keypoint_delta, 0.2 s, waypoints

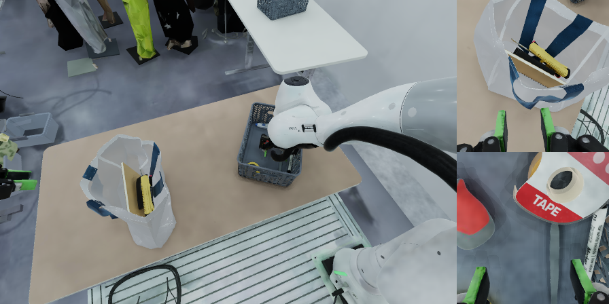R 185 744 420, 1 99 -11, 96 -4 -26, 73. L -455 435 187, 47 81 36, 77 -17 -62, 33. Camera 774, -1 86 51, 100 1 0

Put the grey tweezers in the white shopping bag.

R499512500500501500500501499 L500500500504499497497501503
